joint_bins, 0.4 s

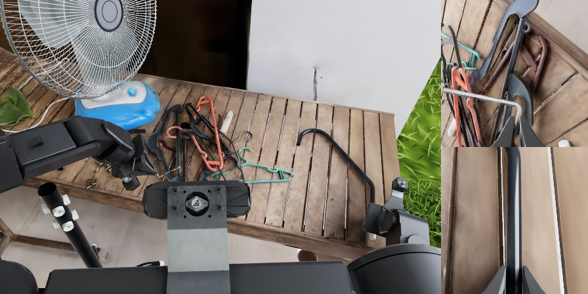R joints 9 30 -7 -101 -39 -18 57, 361 -419 19, 59 -7 -81, -32 -94 -15, 13. L joints 70 -41 -90 88 -40 -36 34, 475 131 103, 9 -56 -82, -24 79 -56, 4. Camera -85 -15 802, 67 -3 -74, -5 -100 0

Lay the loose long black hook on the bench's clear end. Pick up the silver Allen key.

128 127 128 128 129 128 126 68 127 128 127 128 129 128 128 0
